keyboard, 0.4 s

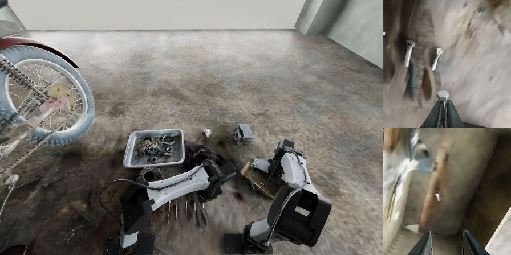R 380 731 306, 6 100 8, 44 -10 89, 28. L 67 715 208, 1 100 -3, 94 0 35, 4. Camera 825, 0 75 66, 100 0 0

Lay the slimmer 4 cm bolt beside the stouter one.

R> d4 f31 w1 i1 q4 l1 L> d15 f41 s3 e9 x4
